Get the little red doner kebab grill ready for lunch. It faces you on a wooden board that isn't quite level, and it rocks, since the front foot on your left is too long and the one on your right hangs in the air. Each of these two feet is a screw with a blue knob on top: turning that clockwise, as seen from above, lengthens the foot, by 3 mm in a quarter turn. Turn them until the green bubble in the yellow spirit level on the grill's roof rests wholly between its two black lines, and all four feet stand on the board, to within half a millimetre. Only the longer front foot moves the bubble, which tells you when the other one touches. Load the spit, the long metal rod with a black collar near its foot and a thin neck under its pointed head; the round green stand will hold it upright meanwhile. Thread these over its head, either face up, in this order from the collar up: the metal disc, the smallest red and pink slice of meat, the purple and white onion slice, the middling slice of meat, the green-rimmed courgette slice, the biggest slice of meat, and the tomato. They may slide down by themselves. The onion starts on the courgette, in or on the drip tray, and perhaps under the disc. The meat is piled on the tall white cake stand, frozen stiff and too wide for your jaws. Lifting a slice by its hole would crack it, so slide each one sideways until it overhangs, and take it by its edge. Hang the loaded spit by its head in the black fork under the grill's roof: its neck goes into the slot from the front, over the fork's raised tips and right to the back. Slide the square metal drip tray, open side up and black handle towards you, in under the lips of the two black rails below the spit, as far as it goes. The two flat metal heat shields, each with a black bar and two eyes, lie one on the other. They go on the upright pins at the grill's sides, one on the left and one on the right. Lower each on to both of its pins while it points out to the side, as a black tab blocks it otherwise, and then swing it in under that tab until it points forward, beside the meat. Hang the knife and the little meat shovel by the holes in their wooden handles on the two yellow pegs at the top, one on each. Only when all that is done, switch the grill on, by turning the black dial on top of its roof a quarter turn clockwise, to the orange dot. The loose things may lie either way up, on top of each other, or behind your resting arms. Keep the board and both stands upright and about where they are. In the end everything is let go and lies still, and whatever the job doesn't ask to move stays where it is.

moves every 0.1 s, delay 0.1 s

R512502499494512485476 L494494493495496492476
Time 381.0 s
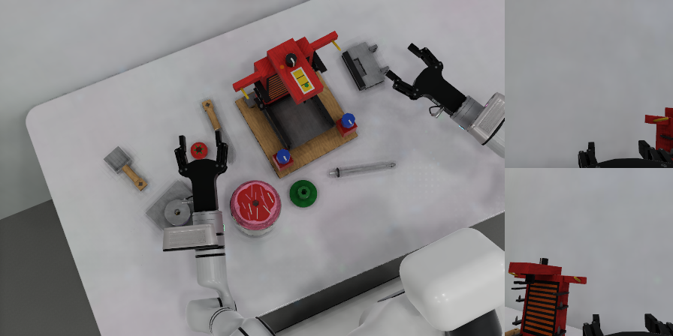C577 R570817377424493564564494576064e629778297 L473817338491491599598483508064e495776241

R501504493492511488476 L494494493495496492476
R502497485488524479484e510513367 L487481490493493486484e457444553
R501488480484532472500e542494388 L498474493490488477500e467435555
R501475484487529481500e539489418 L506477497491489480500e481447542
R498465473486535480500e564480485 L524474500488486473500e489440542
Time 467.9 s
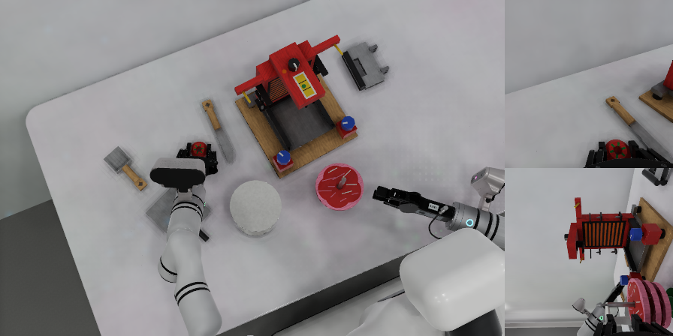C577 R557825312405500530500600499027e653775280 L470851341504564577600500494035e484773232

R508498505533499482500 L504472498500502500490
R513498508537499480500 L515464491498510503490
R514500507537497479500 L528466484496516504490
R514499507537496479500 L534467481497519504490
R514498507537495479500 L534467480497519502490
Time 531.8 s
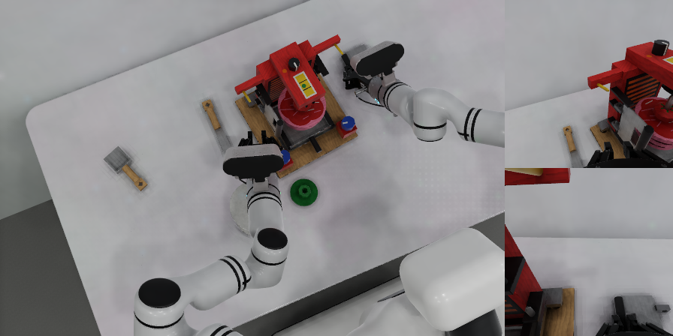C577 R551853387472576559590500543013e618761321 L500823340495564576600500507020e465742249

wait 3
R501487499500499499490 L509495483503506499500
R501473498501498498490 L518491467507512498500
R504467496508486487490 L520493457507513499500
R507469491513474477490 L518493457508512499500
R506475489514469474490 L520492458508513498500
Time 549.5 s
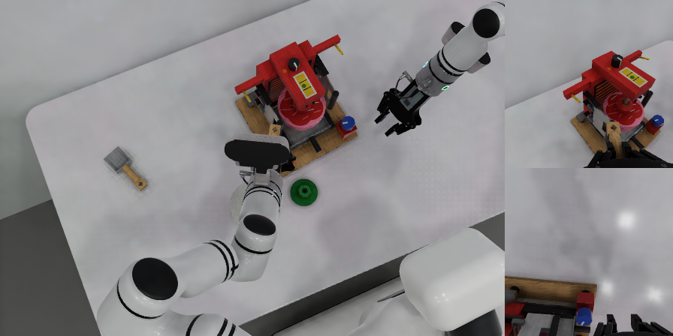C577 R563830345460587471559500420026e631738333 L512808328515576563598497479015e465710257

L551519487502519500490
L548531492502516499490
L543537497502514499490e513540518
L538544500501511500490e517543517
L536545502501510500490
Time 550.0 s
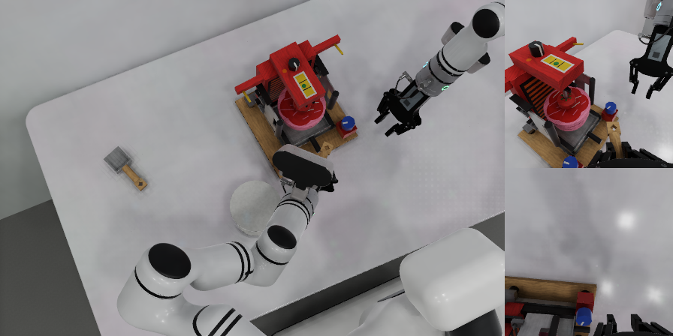C577 R563830345460587471560500420026e631738333 L534823325532574559589499454015e470726262

L534548503501509499490
L534548503502509499490
L533548502502508499490
L533547502501508499490
L521533501500505499490e521530497
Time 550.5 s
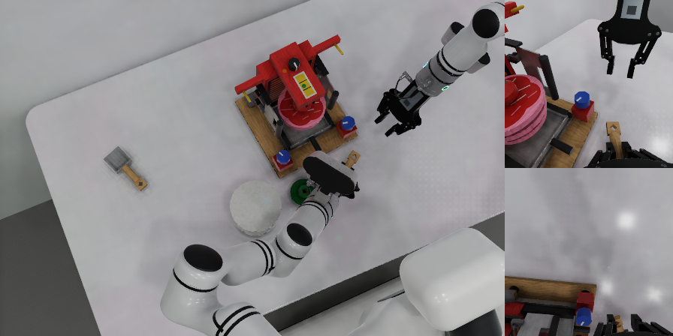C577 R563830345460587471560500420026e631738333 L547845328540572557582500442014e478746263

L511520499
L502511500
L501506500
L500502501501500500516
L500500501501500500516
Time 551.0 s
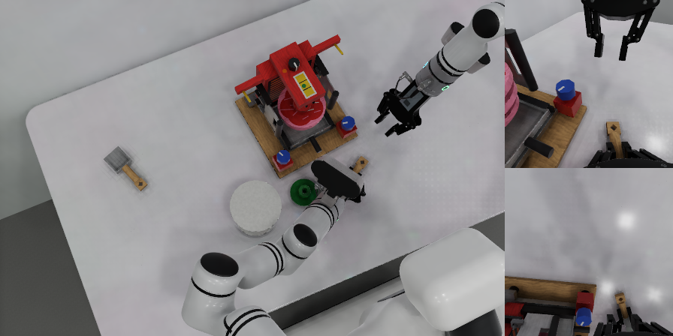C577 R563830345460587470560500420026e631738333 L551853327542572555580499440016e483755262

L499500501500500500513
L499499502
L499499502
hold
hold
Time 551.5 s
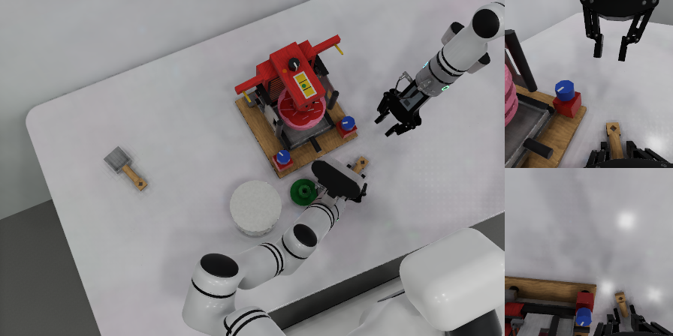C577 R563830345460587470560500420026e630739333 L551853327542572555580499440029e483754262

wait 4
L498484500
L496468500501499500500
R493511489501495499500 L480461503502496501500
R485522478503489498500 L465463503502493500500
R480526471503486498500 L456464503502492500500
R479525472502486498500 L456465503503491500500
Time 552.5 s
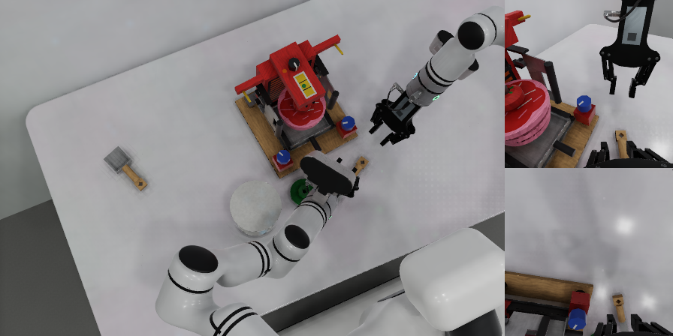C577 R559837338466589469569501428026e625742332 L541836328538570560584500446029e473741261

R480526473502487497500 L455467503503491500500
R480526472502487497500 L455468502503491499500
R487515482501492499500 L452471502503491499500
R494504493 L451474501503491499500e480477473
L450476501503490499500e482480471
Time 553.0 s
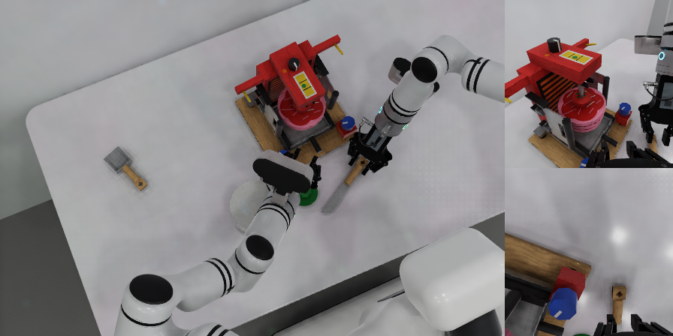C577 R552846329475591466580500440026e613747330 L521822329530567568591500459029e462731251

L450476501504491499500
L470487500502494499500
L488498498
L502500499
L502500499
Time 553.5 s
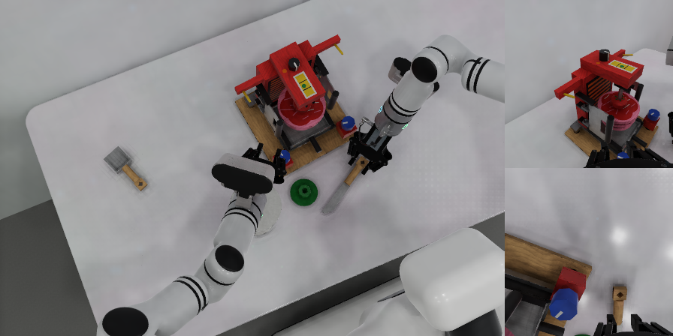C577 R552846329475591466580500440026e613747330 L506815330524564573595500469029e457726241

L502500499
L502500499
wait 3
R498506496
R496510492
R495511489
R496509491
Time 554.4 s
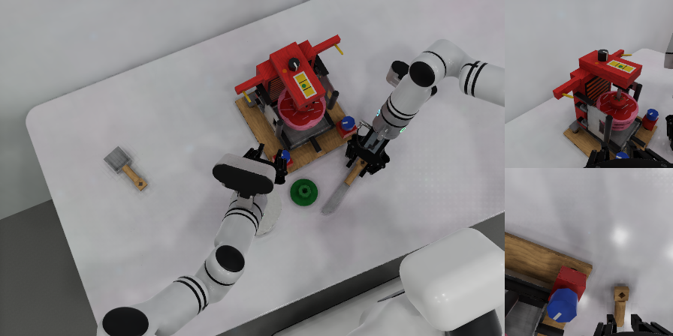C577 R551849327474591467580500440026e613748329 L506815329524564573595500469029e457726241

R498506495
R500506498
R501507500
R500508499
R500508498
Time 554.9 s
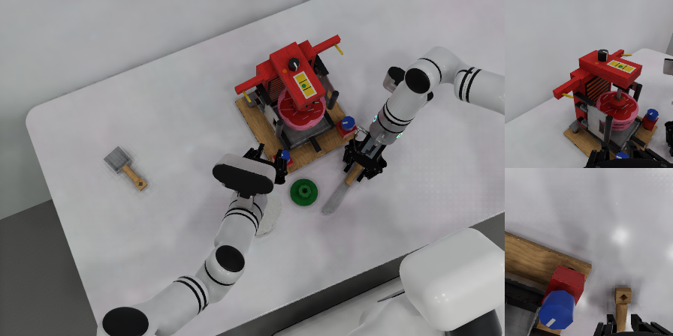C577 R551852326475591467580500440026e611750328 L506815329524564573595500469029e457726241

R499507498
R499504498499500500491
R499502498500500500491
R498501498500499500483
R500501499500499500488
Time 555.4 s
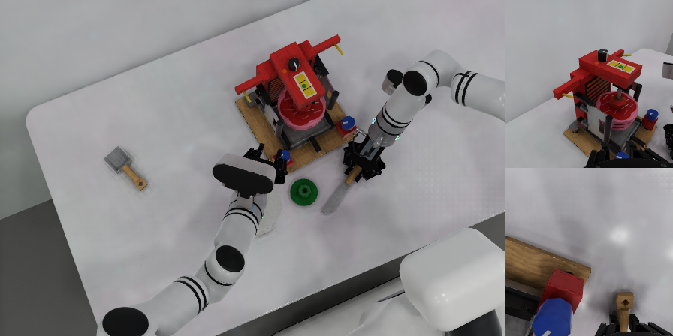C577 R550854326475591467580500440017e610751327 L506815329524564573595500469029e457726241

R500500499500500500493
R500500499500500500493
R501501500500500500493
hold
hold
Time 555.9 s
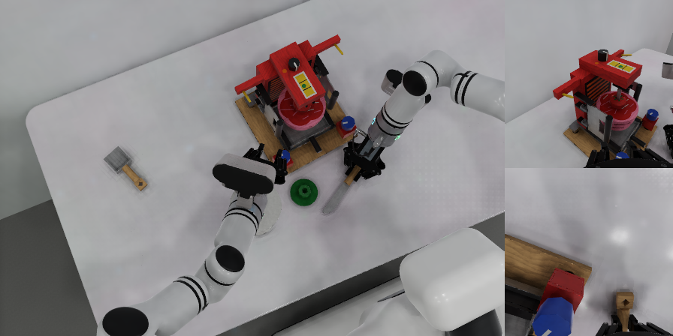C577 R550854326475591467580500440014e611750328 L506815329524564573595500469029e457726241

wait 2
R501487500
R501474501
R512470519510493505490
R522473534520487508490
R528475544526484508490
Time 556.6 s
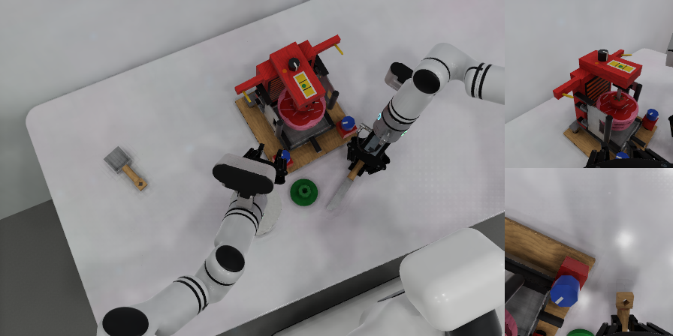C577 R552845329473592472584509446015e618745331 L506815329524564573595500469029e457726241

R525474545529482508490
R517472545533479506490
R512470543535478504490
R502467539537477501490e518484499
R499468537537477498490e513497497
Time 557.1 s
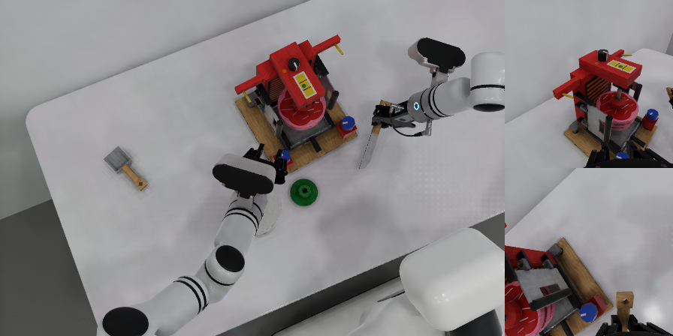C577 R561832351466593515593536492015e636731334 L506815329524564573595500469029e457726241

R491469531537478494490
R486469529537480492490
R470471519534482490490
R462473515532485489490
R457482508519490494490
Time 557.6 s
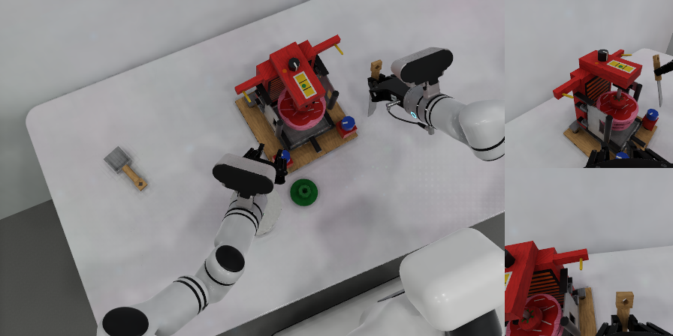C577 R553815368465571562589505544014e631734334 L506815329524564573595500469029e457726241

R462493507506496498490
R479498506e486507498
R490498500e497507498
R500501498
hold
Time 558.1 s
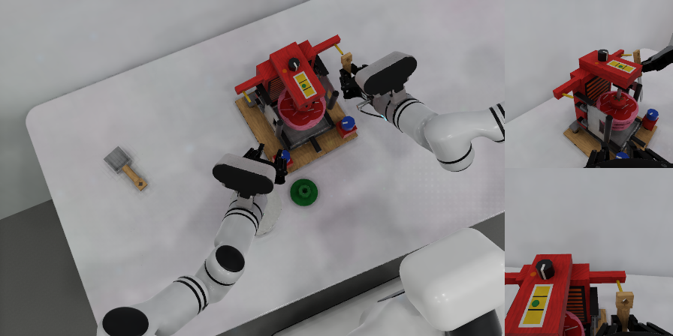C577 R543813370465568564588501548015e620737334 L506815329524564573595500469029e457726241

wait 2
R500490500
R500480500
R499493502
R499513502
R501516499
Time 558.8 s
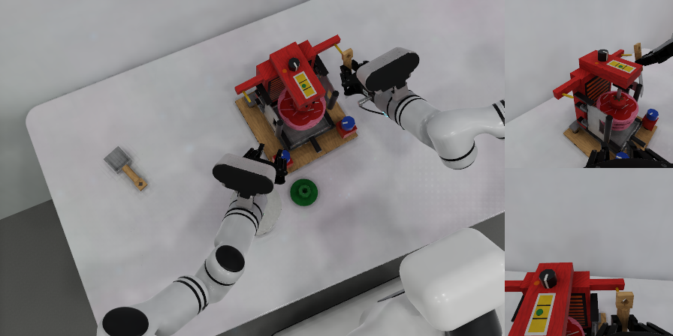C577 R543810370464568564588501548015e620735335 L506815329524564573595500469029e457726241

R500506499
hold
hold
hold
R498501502
R497501505501501500490
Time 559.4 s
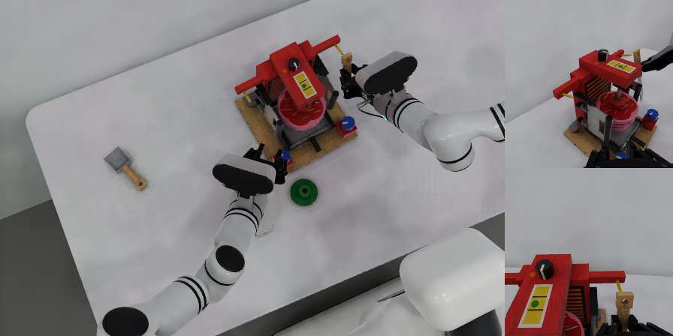C577 R543814370465568564588501548015e620738334 L506815329524564573595500469029e457726241

R497501505
R496500504501501499490
R497501504501501498490
R497501503e496505498
R497501504e499506498
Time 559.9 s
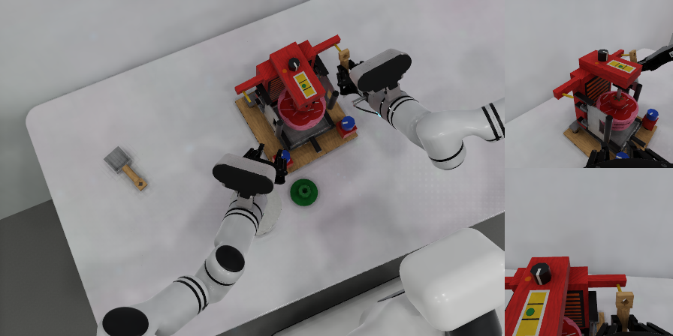C577 R542814372467568566589499546015e617739334 L506815329524564573595500469029e457726241

R498502505
R497502505
R496502505
R496502505
R496501505
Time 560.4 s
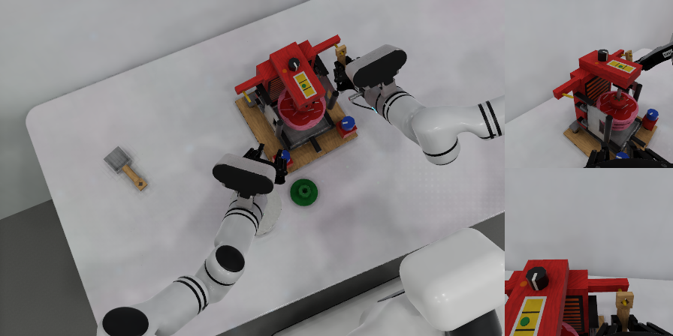C577 R541815375467568566589499546015e617740333 L506815329524564573595500469029e457726241

R496501505
R497500503
R498500501
hold
hold
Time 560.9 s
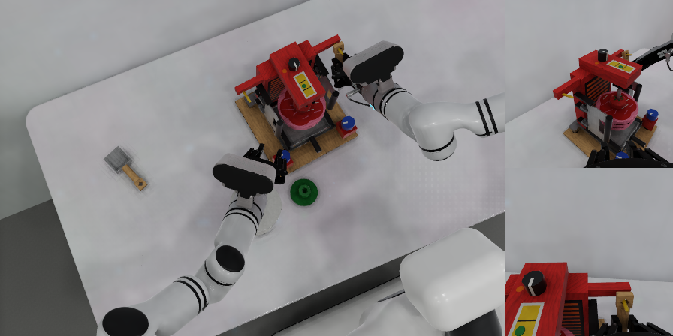C577 R540816376467568566589499546015e616740333 L506815329524564573595500469029e457724242

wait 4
R499500501504499504490 L481497499501508516500
R498500502509499507490 L463494497502516533500
R500502501507500504514 L453491502503519539500
R501501500502501500514 L456494503502520538500
R508496490500501499512 L456502501499521538500
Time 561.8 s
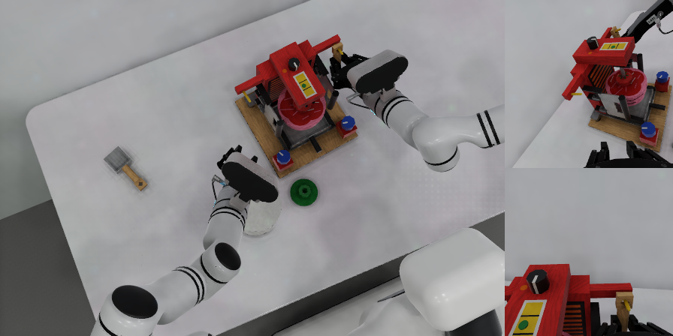C577 R539816377463560571589500546025e620744332 L490815327508572569571544446029e461712250

R515492479 L456507502497522537500
R521486478499496499500e525496502 L458511502495522536500
R524481483498492498500e537484505 L459514501493523536500e531493536
R528471493498486498500 L460518501491524535500e535500539
R528466497497481497500 L462519504489525535500
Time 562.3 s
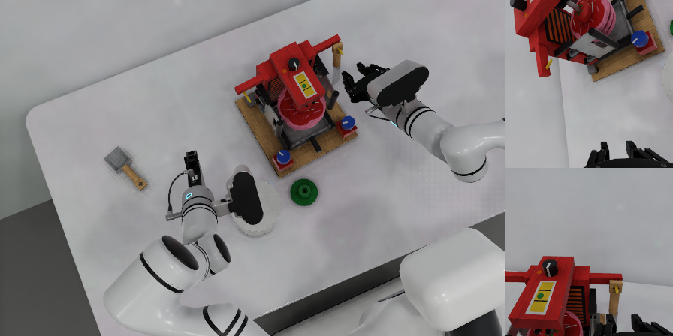C577 R547808366455563563582500558027e629739332 L465822325484577562505563423029e473707265

R522476505499489498500 L464524502487525533500
R511490506 L464528501485524532500
R503501500 L464535498483523530500
R501501499 L469539499483522527500
R502501499 L471543498482521524500
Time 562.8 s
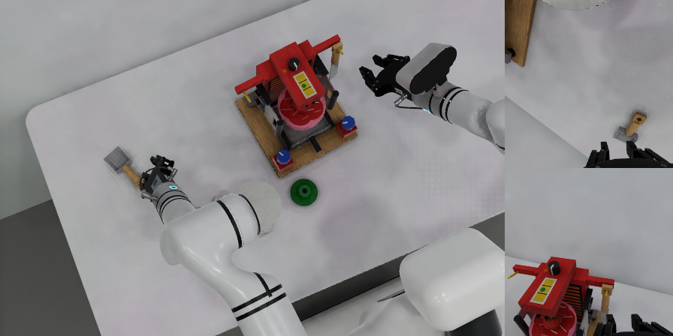C577 R552801367450565558576499565027e641727333 L443835325463577552443525422029e490719278

R502501500 L472545496481520523500
L487529497489511513500
L504515497496503502500
L503503500
L500500501
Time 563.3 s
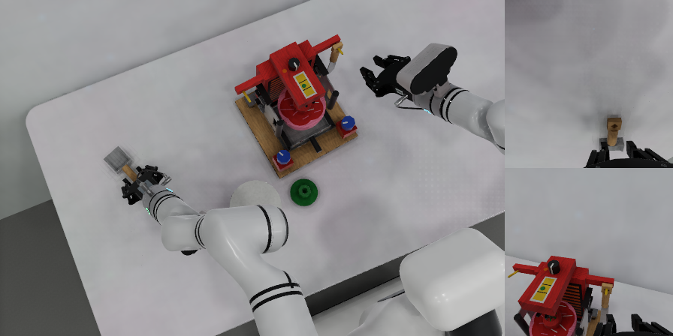C577 R552802367450565558576499565027e641727333 L436847324456577546428500431029e498735280

hold
hold
hold
hold
hold
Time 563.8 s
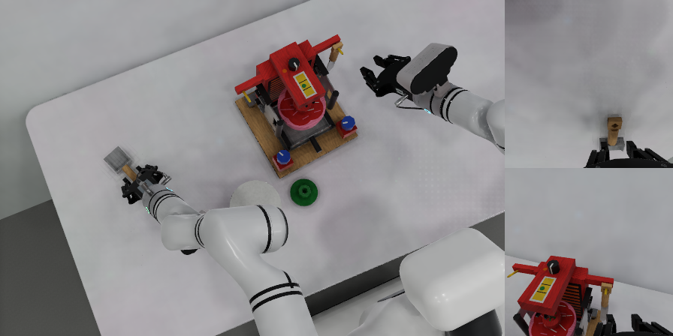C577 R552802367451565558576499565027e641727333 L436847324456577546428500431029e498735280

hold
hold
hold
hold
L495504505
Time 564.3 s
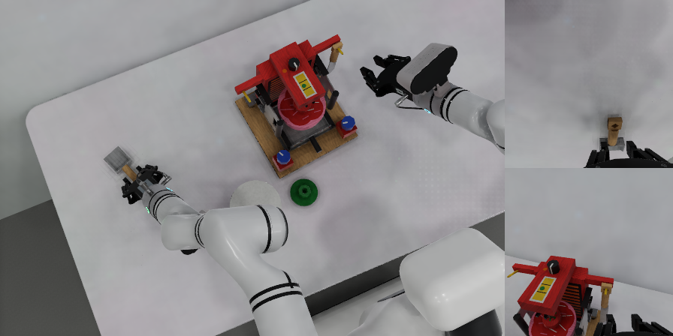C577 R552802367451565558576499565027e641727333 L436847324456577546428500431029e497736279

L491508509
L490508509
L492507506
L496504503
L499505500
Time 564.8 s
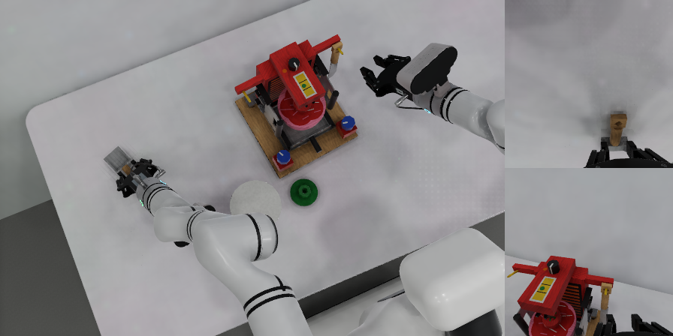C577 R552802367451565558576499565027e641727333 L432850328456577546428500431029e494740277

L500507500
L500509499
L500509499
L501508499
L501505499500500500487
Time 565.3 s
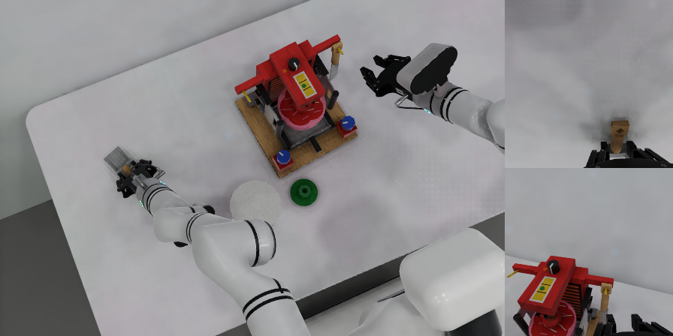C577 R552802367451565558576499565027e641727333 L432853329456577546428500431029e494743275

L501504499500500500487
L500502499500501500482
L500501500500501500489
L500500500500500500492
L500500500500500500493
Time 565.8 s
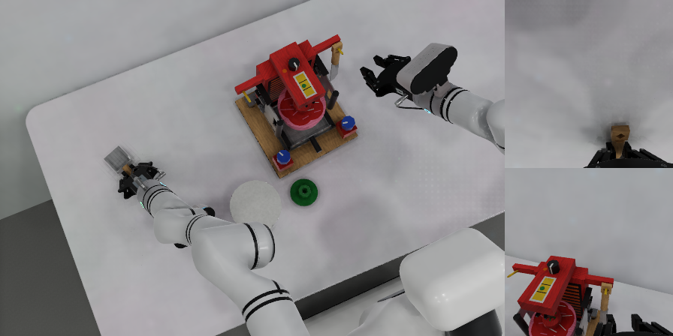C577 R552802367451565558576499565027e641727333 L432854328456577547427500431014e493744275

L500500500500500500493
hold
hold
hold
hold
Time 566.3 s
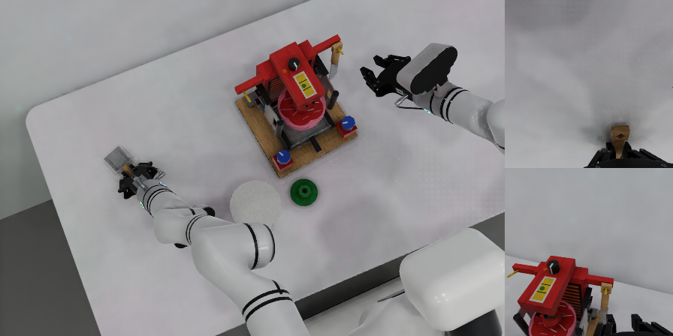C577 R552802367451565558576499565027e641727333 L432854328456577547428500431014e493744275

hold
hold
hold
hold
hold
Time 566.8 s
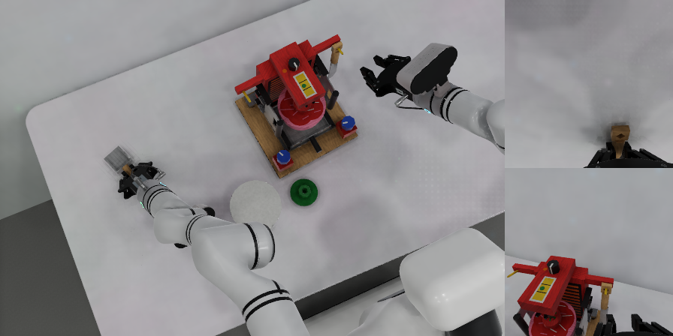C577 R552802367451565558576499565027e641727333 L432854328456577547428500431014e493743275

hold
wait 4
L500485500
L500470500
L506461503505494496490
L514462503509487492490
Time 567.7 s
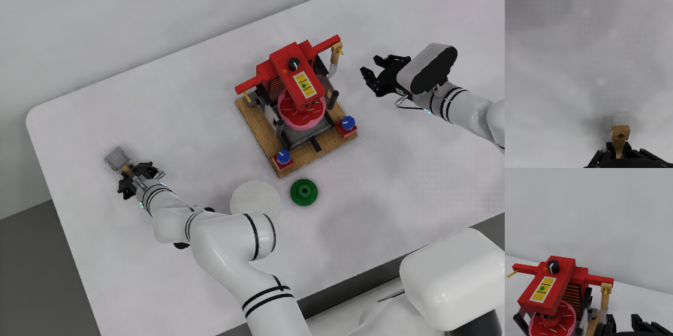C577 R552802367451565558576499565027e641727333 L434846327457577546430504429015e494735278

L528471499514476484490
L539476499518468478490
L542480501519465476490
L539480504519464476490e513472504
L538480506518464476490e512474502
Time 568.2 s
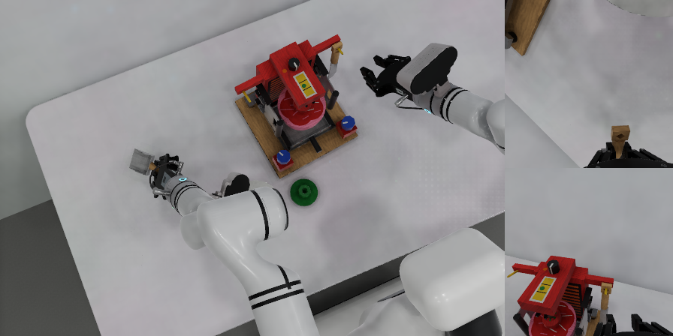C577 R552802367451565558576499565027e641727333 L451836326461579546479541411014e497718281

L539481507517465477490
L536481510517463476490
L535481510517463476490
L535481511516463476490
L535482510515463476490
